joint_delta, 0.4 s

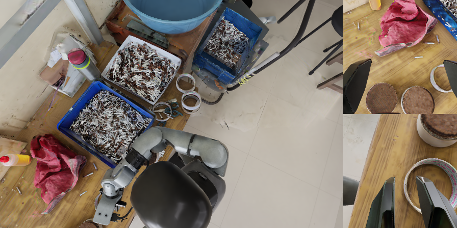R joints -97 7 66 17 40 48 41, 142 211 64, -29 57 -77, 89 45 0, 21. L joints 18 80 72 3 -27 60 -84, 215 364 205, 71 -34 -62, -40 -92 4, 82. Camera 92 -36 794, 16 -20 -97, -75 -66 1

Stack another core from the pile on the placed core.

R537316393249597653427501
